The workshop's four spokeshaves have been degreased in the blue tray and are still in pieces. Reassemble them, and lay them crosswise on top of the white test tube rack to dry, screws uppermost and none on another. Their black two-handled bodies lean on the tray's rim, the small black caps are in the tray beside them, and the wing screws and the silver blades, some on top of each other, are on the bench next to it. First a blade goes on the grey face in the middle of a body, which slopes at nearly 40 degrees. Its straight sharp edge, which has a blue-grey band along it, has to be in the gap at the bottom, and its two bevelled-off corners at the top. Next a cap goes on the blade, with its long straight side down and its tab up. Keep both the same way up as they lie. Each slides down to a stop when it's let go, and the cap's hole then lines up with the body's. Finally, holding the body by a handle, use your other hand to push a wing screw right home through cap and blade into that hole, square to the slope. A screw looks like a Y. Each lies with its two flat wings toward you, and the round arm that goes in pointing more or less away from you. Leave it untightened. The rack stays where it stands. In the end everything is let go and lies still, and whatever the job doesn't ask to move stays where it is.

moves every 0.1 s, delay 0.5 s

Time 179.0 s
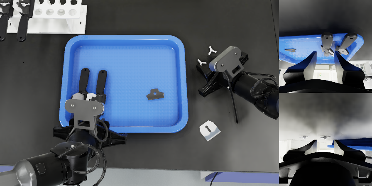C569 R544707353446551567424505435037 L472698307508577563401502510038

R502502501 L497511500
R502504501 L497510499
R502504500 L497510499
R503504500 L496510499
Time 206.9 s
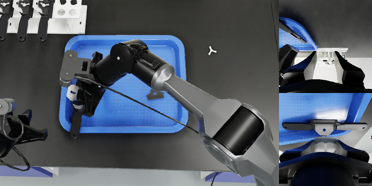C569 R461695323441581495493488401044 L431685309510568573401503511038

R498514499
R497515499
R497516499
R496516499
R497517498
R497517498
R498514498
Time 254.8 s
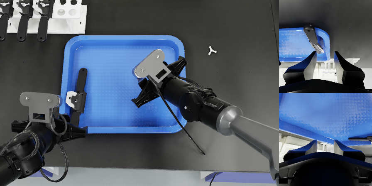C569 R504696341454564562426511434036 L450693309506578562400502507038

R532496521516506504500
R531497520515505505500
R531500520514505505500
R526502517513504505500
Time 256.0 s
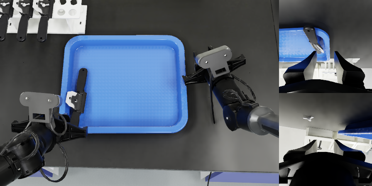C569 R543698358476538590406513470036 L450693309506578562400502507038

R494502501506495503500
R493503501506495503500
R494504501505495504500
R494504501505495504500
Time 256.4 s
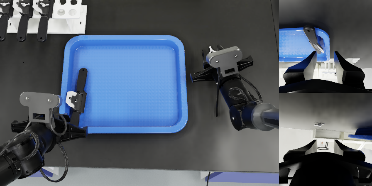C569 R549701361479534592404509474036 L450693309506578562400502507038

R494504501505495504500
R491502500506495503500
R489499499506495502500
R488497499506494502500
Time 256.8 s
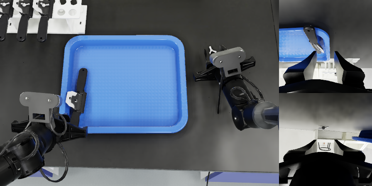C569 R551702362479533592403507475036 L450693309506578563400502507038

R488497498505494502500
R488497498505494502500
R488497498505495502500
R491496499505496502500
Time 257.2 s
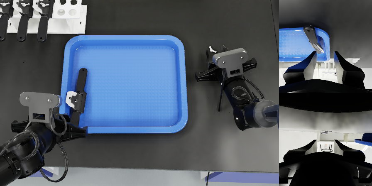C569 R553704362479533592403505476036 L450693309506578563400502507038

R493494500505497501500
R495494500504498501500
R497496500
R498498500
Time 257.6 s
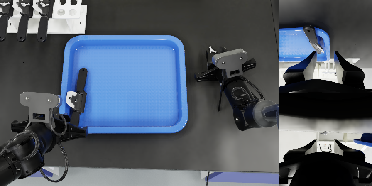C569 R552705362478532592403505475036 L450693309506578563400502507038

hold
hold
hold
hold
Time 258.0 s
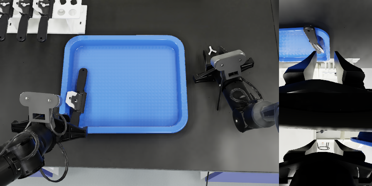C569 R550704362475528593404505472036 L450693309506578563400502507038

R504501503493501498500 L506507502
R508502506486501496500 L512513504
R510505508482501495500 L518518505
R510504509483501495500 L519520505
R508504506487501496500 L514516504
R505503504493501497500 L511514503
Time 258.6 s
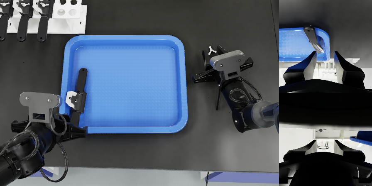C569 R550704362474528592404505472036 L450693309506578563400502507038

R504502503497501498500 L509513502
R504501504 L508513502
R503500504 L505509501
R503502504 L502509501
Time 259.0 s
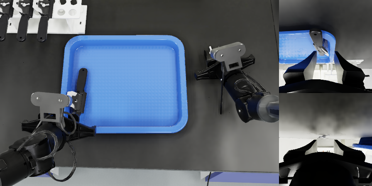C569 R552707363476544587404504471036 L454697310506577563400501507038

R503502504 L501510501
R503502504 L500509500
R503503504 L498508499
R504505504 L496508498
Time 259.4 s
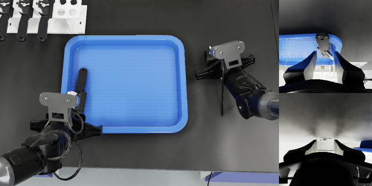C569 R552709363477550584404504471036 L458701312506577563400502508038

R504504503 L495509498
R504504502 L495510498
R505504502 L494509497
R505504502 L493507497498498502500
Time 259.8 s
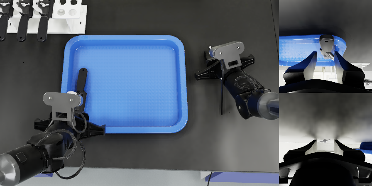C569 R552709363477549584404504471036 L460702313508577564400503509038

R505504502 L493506496498498502500
R504504501 L493506496498499502500
R503504500 L493506496498498502500
R503504499 L494506497
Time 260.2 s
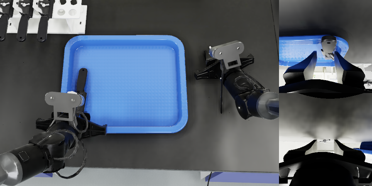C569 R552709364476548584404504471036 L461703313509577564400504509038

R502504499 L496504498
R502504498 L496502499
R501504498 L497501499
R501503498 L498501499
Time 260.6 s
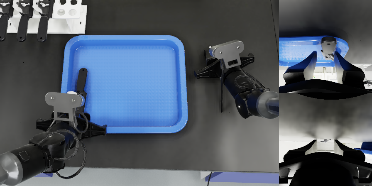C569 R552709364477548585404505471036 L460704313508577563400503509038

R501503498 L498501499
R501503498 L497501500
R501503498 L497501500
R501503498 L498500500
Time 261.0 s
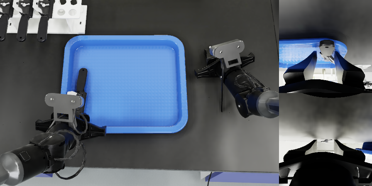C569 R552709365477548585404505472036 L460705312508578563400503509038

R501503498 L498500499
R501503498
R501503498
R501503498
R501503498
R501503498499500500475 L500500500500501500461
R501503498499500500475 L500500500500501500461
R501503498499500500488 L502499501500501499477
R500502499499500500489 L503499501500501499478
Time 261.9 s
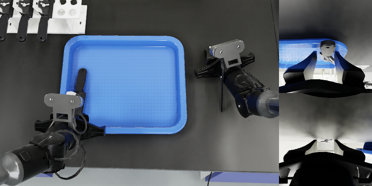C569 R552709365477548585404505472036 L459705312507578563400502508038

R500502499499500500489 L503499501500501499477
R501502498499500500489 L503499501
R501502499 L503499501
R500502499 L503499501
